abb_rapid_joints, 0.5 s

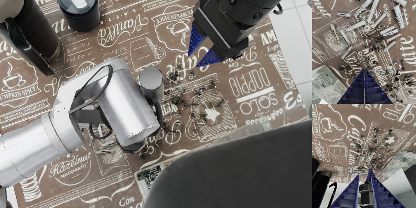R joints -44 -36 22 -90 -73 98 19, 350 -106 151, -14 38 -92, -94 -34 0, 27. L joints -50 30 -64 -103 49 89 -57, 263 42 37, 0 0 -100, 94 -35 0, 4. Camera 142 35 896, 18 -5 -98, -27 -96 0
T_ROB_R: MoveAbsJ [-44.2,-36.5,22.1,-90.4,-73.3,98.1,19.0], vmax, fine, tool0;
T_ROB_R: g_MoveTo 27.1;
T_ROB_L: MoveAbsJ [-49.5,30.3,-63.6,-103.0,49.3,88.6,-56.5], vmax, fine, tool0;
T_ROB_L: g_MoveTo 3.8;

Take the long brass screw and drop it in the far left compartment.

T_ROB_R: g_MoveTo 26.0;
T_ROB_L: MoveAbsJ [-50.5,31.2,-62.4,-105.4,50.5,90.6,-57.5], vmax, fine, tool0;
T_ROB_L: g_MoveTo 0.0;
